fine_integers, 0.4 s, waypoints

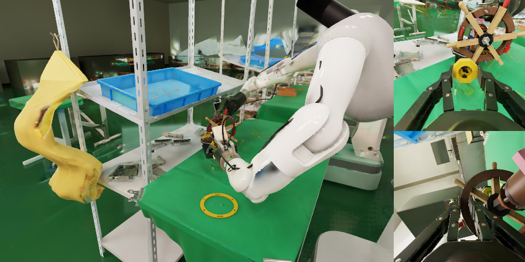R 431 70 235, 8 98 -20, -22 -18 -96, 16. L 383 173 146, 59 -78 -19, -75 -62 22, 42. Camera 2 988 551, 47 -81 -35, -86 -51 0
43064,6978,23493,-17521,2570,927,1587,38338,17340,14598,18804,-6899,13876,4175

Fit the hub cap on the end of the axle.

43086,6965,23520,-17521,2571,931,0,37690,13173,16481,17213,-6788,15533,2948
